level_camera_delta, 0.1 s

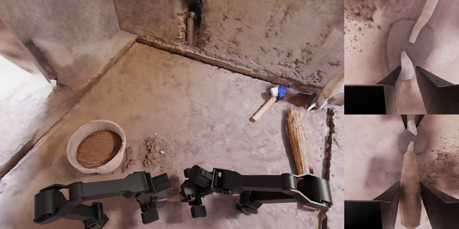R 27 893 190, -65 75 -12, -14 3 99, 23. L -120 907 181, 2 100 0, 30 -1 -95, 16. Camera 943, -2 83 56, 100 2 0

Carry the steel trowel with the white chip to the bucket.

R500500500500500500477 L500500500500500500517
